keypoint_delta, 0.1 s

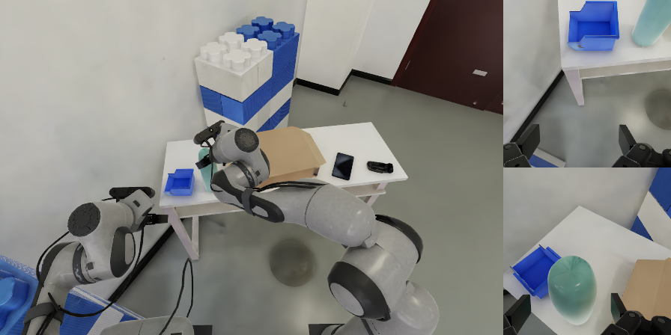R -174 722 639, -44 75 49, 73 -1 68, 88. L -360 773 399, 0 89 46, 100 0 1, 88. Camera 1706, -1 78 63, 100 1 0

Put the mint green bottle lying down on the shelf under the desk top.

R487514513496497504499500501 L500500500505500500496500500
